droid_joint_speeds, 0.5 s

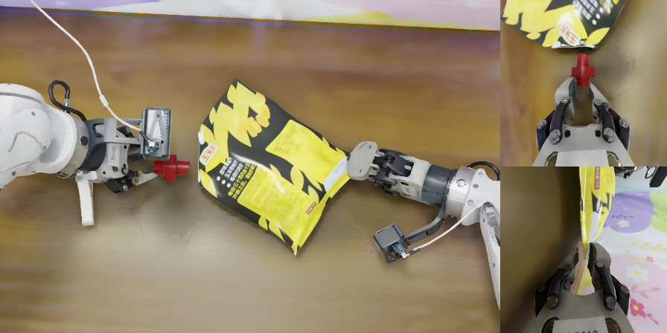R joints -64 -51 67 -75 -155 -10 -63, 511 -150 30, 32 90 -29, 10 28 96, 16. L joints -19 -60 60 -81 19 -36 13, 483 148 37, 9 -60 -79, -100 -7 -6, 20. Camera 178 -16 1055, 30 2 -96, 6 -100 0

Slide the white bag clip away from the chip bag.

[0.00, 0.00, 0.00, 0.00, 0.00, 0.00, 0.00, 0.90, 0.04, -0.03, -0.01, 0.01, -0.01, 0.03, -0.01, 1.00]
